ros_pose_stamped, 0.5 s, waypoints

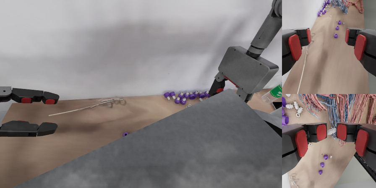R 247 -501 173, -20 16 -97, -96 15 23, 4. L 471 189 309, -13 -78 -61, -98 19 -4, 106. Base. Head -25 55. Camera 126 -28 778, 50 -22 -84, -42 -91 -1
right_pose: {position: {x: 0.2466, y: -0.5012, z: 0.1732}, orientation: {x: 0.640, y: -0.757, z: -0.128, w: 0.026}}
right_gripper: {position: 0.0043}
left_pose: {position: {x: 0.4714, y: 0.1886, z: 0.3088}, orientation: {x: 0.564, y: -0.699, z: 0.293, w: 0.329}}
left_gripper: {position: 0.1060}
base: {forward: 0.0000, left: 0.0000, turn_left: 0.000}
head: {pan: -0.436, tilt: 0.960}

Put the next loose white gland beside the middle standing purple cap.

right_pose: {position: {x: 0.2709, y: -0.4974, z: 0.1817}, orientation: {x: 0.734, y: -0.674, z: -0.075, w: 0.033}}
right_gripper: {position: 0.0000}
left_pose: {position: {x: 0.4714, y: 0.1885, z: 0.3088}, orientation: {x: 0.564, y: -0.699, z: 0.293, w: 0.328}}
left_gripper: {position: 0.1056}
base: {forward: 0.0000, left: 0.0000, turn_left: 0.003}
head: {pan: -0.434, tilt: 0.957}
